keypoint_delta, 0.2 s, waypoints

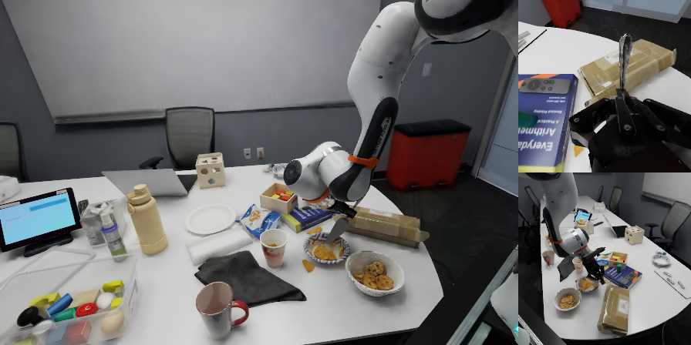R 279 518 736, 63 67 39, 49 5 -87, 7. Camera 630, -3 42 91, 100 7 0

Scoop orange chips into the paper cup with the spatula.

R501496500500496504495496516
